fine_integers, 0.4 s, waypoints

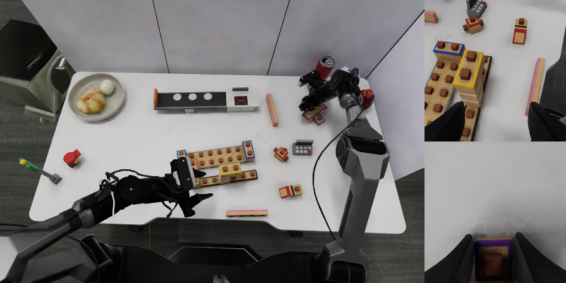R 552 -320 22, 25 18 -95, 59 -81 0, 31. L 185 36 181, 27 -72 -64, -94 -35 0, 51. Camera 2 0 859, 42 3 -91, 4 -100 -1
55207,-32048,2173,-28683,-9271,-4441,3060,18490,3614,18106,20331,-14127,9556,5137

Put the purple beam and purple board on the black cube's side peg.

54284,-30170,5845,-29410,-7279,-4203,0,18497,3612,18115,20331,-14129,9558,5189
